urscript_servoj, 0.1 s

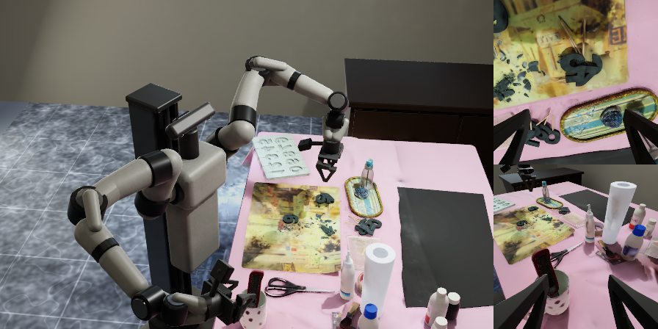R joints -70 92 -75 -96 77 -23 -79, 421 -270 234, 18 95 -27, 98 -19 1, 57. L joints -49 116 -41 -118 -37 -73 -39, 284 414 143, -3 3 -100, -29 96 4, 89. Torso joints 440. Base. Camera 1006 -1073 1285, -48 67 -56, 81 58 0
servoj([-1.2159, 1.6063, -1.3175, -1.6812, 1.3420, -0.3949, -1.3863]) # right
rq_move(93) # right
servoj([-0.8468, 2.0307, -0.7228, -2.0517, -0.6393, -1.2824, -0.6800]) # left
rq_move(2) # left
set_torso([0.440])
set_base([0.000, 0.000, 0.0000])

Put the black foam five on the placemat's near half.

rq_move(92) # right
servoj([-0.9090, 1.9621, -0.8999, -2.0579, -0.8084, -1.1905, -0.6244]) # left
set_base([0.000, 0.000, 0.0005])
